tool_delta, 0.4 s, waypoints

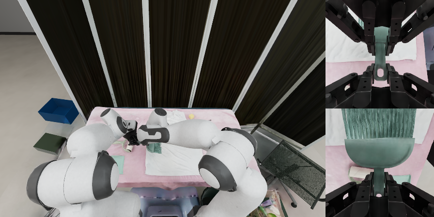R -113 898 528, -34 94 -1, 2 0 -100, 19. L -160 896 528, 43 90 -2, 3 -3 -100, 20. Camera 1085, 1 73 69, 100 -1 0

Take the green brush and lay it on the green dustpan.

R500500499500500498520 L498499499502499502481
